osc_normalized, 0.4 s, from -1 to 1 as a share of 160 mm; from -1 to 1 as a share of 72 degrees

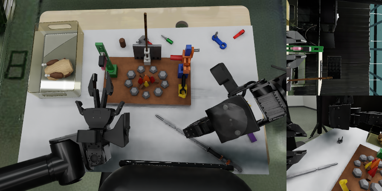R 243 -81 120, -26 78 -57, 42 -44 -79, 28. L 384 168 174, 97 -1 24, -1 -100 0, 26. Camera 137 8 821, 29 6 -96, 1 -100 -6

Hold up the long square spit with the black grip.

[-0.184, -0.269, -0.214, -0.325, -0.181, 0.166, 0.45, 0.000, -0.001, 0.001, 0.000, 0.000, 0.000, 0.48]
